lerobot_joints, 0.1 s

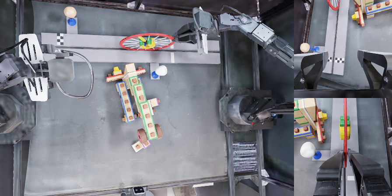R joints -54 1 25 56 48 -90, 257 -105 170, -4 74 -67, 100 6 0, 4. L joints 32 -48 44 0 58 30, 131 270 248, 30 -50 -81, -95 -12 -28, 49. Camera -4 197 870, 7 -27 -96, -2 -96 27
{"right_j1.pos": -53.7, "right_j2.pos": 1.0, "right_j3.pos": 25.1, "right_j4.pos": 56.1, "right_j5.pos": 48.0, "right_j6.pos": -90.3, "right_grip.pos": 7, "left_j1.pos": 32.4, "left_j2.pos": -48.1, "left_j3.pos": 43.8, "left_j4.pos": -0.4, "left_j5.pos": 58.0, "left_j6.pos": 29.9, "left_grip.pos": 78}

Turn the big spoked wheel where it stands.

{"right_j1.pos": -59.8, "right_j2.pos": 0.3, "right_j3.pos": 33.2, "right_j4.pos": 70.5, "right_j5.pos": 50.5, "right_j6.pos": -107.2, "right_grip.pos": 0, "left_j1.pos": 32.4, "left_j2.pos": -48.1, "left_j3.pos": 43.8, "left_j4.pos": -0.4, "left_j5.pos": 58.0, "left_j6.pos": 29.9, "left_grip.pos": 79}
